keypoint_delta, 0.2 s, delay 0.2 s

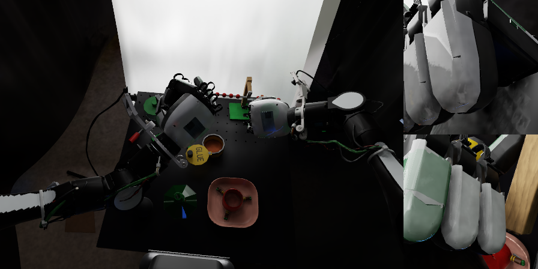R 180 641 427, 2 98 22, 100 -2 0, 17, tips 39 93 68, 39 50 73, 24 75 5, 40 72 -8, 55 71 -20. L -39 467 383, 0 47 88, 84 -47 25, 64, tips 15 -117 83, 16 -27 86, 14 -73 18, 31 -74 7, 48 -74 -3. Camera 740, 1 86 51, 100 -1 0

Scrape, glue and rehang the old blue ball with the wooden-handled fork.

R496513500517499499484500499t500500500i500500500 L500500500505498501496502499t500500500i500500500
